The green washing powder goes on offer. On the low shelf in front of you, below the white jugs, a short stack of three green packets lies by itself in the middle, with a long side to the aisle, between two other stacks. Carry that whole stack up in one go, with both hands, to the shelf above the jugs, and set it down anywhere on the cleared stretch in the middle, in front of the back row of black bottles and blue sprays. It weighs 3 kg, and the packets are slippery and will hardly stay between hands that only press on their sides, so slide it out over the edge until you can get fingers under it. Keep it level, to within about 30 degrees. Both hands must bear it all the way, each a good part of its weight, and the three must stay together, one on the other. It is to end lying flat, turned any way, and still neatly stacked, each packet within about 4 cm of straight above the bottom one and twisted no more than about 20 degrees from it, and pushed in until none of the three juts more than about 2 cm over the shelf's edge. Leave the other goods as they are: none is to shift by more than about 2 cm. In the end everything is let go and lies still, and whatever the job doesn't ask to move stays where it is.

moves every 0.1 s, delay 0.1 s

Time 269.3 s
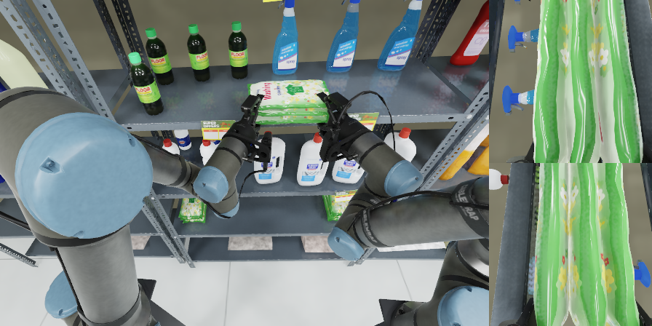C547 R548602402458498590500400497076 L509602403542498591500600502076

R499509500497500500490 L501508500
R499507500 L501506500
R499504500 L501503500
R498502500499500500514 L501501499499500500514
R498502500499500500512 L501501499499500500512
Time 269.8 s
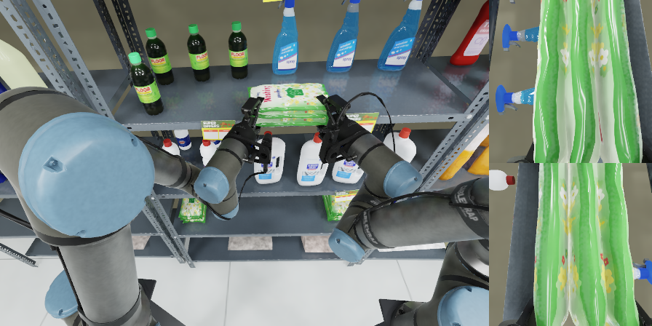C547 R548604402458500591500400500076 L509603403542499591500600501076

R498502500499499500512 L501501500499500500512
R500502500500499499507 L500501500500500500507
R500502500
R500502500
R500502500
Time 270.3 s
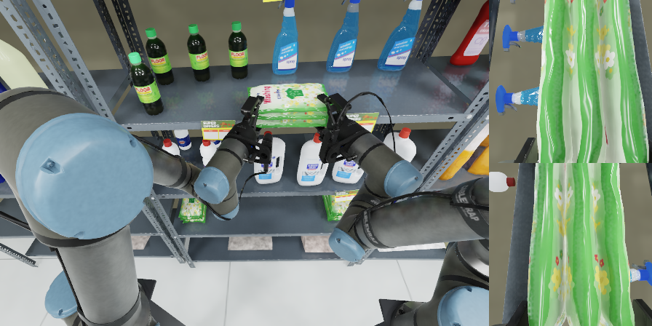C547 R547604402457500590500400500088 L509603402542500591500600500087

hold
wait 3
R500500494 L500500494
R500500488 L500500488
R500500484 L500499484
R500499484 L500498484
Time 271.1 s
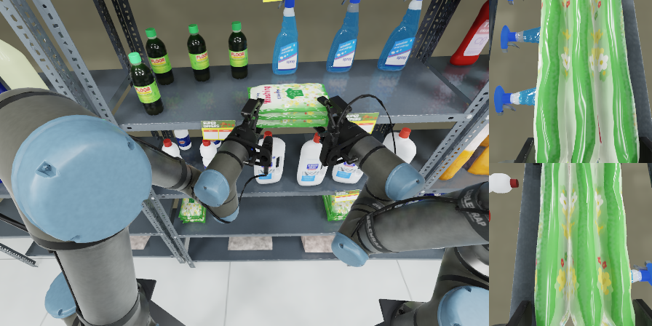C547 R547605399457501590499400500088 L509604399542500591500600500087

R500499484 L500497483
R500498484 L500497483
R500497484 L500496483
R500496484 L500495484499500500500
R500495485499500500500 L500494484
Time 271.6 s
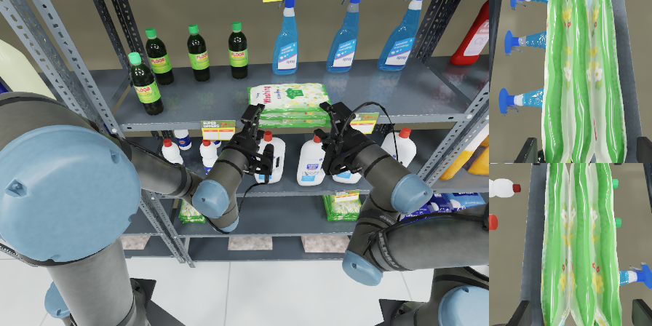C547 R547604391457500590499400500088 L510604392542501591500600499087

R500495486498500500500 L500493485498500501500
R500493491497500499500 L500492491498501501500
R499491496496501499500 L500490495497501502500
R499491502496501498500 L501491502497500501500
R499492505497500499500 L501492504497500501500
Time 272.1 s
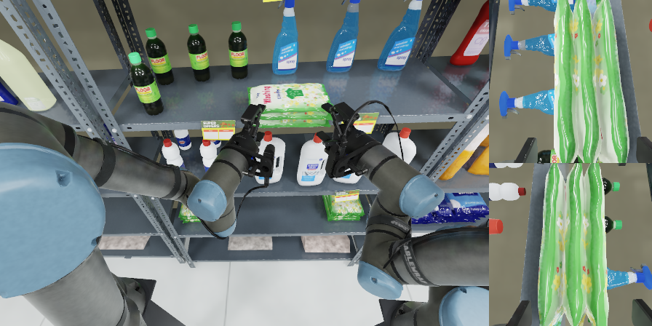C547 R547601388458506590497400505088 L510601389543506590497600495087

R500496509498500499500 L501494509498500500500
R500497511 L500495510498500501500
R499498513499500500500 L500497513
R499499515 L500497514
R499500516 L500497516
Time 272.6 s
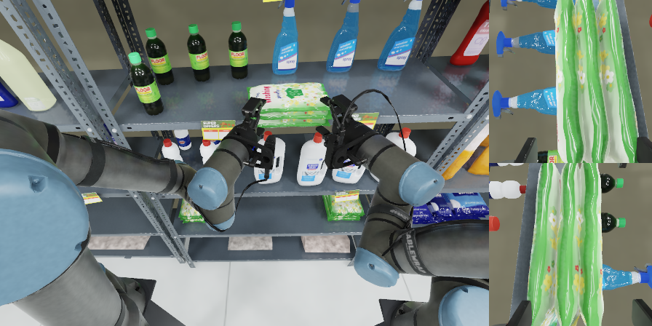C547 R547600393457509590496400508088 L510600393542509590496600492087

R500500516 L501498517
R500499510 L501498511
R500499511 L501498510
R500499512 L500498511
R500499511 L500498511
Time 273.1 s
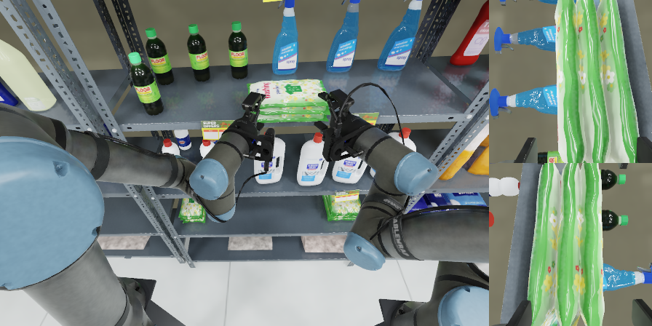C547 R547600398457509590496400508088 L510600399542509590496600492087

R500499509 L500498510
R499500510 L501498510
R500500512 L501498511
R500500510 L500498510
R500499509 L500498509
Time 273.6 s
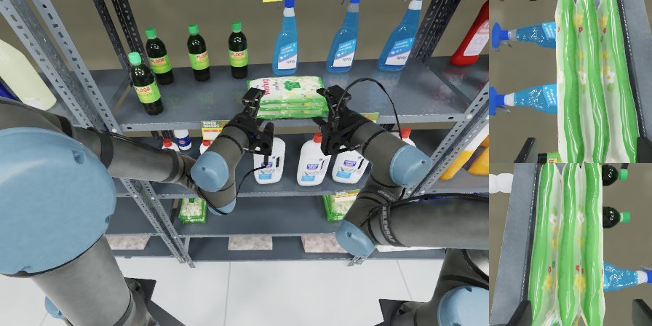C547 R547600403457509590496400508088 L510600403542509590496600492087

R500499509 L500499509
R500499508 L501499508
R500500505 L500498505
R499500505 L500498505
R499500505 L500498505
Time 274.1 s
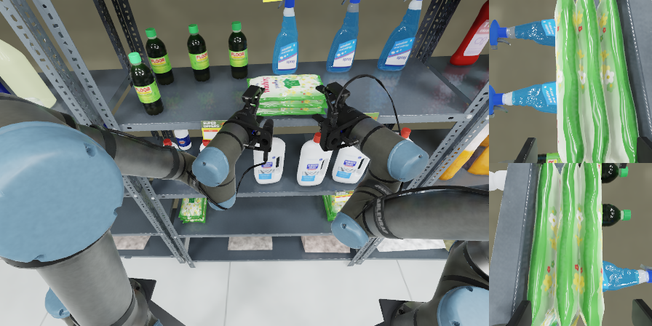C547 R547600406457509590496400508088 L510600407542509590496600492087

R499500506 L500498506
R500500505 L500498505
R500500505 L500498505
R500499504 L500498504
R500499503 L500497503
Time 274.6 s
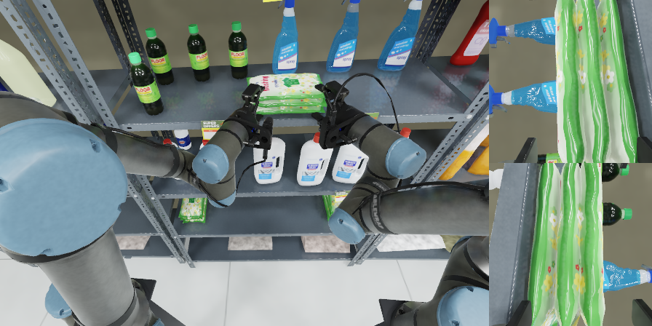C547 R547600408457509590496400508088 L510600409542509590496600492087

R500498502 L501497501
R500495497 L501493497
R499492492 L500490492
R500493493 L500490492
R500496497 L500494496
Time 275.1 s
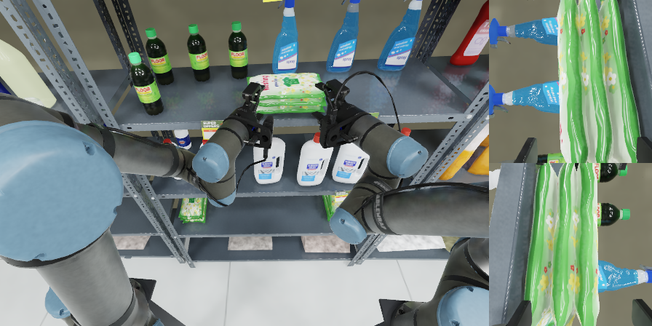C547 R547599407457509590496400508088 L510598408542509590496600492088

hold
hold
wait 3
R500488488 L500488488
R500478476 L500477476
R500471468 L499470468
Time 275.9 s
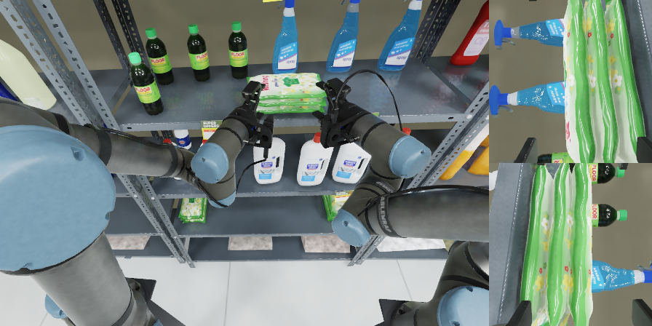C547 R547594403457509590496400508088 L510594404542509590496600492087

R500472469 L499471469
R500478476 L499478475
R501484482 L500483481
R500494492 L500493491
R500498496 L500496496
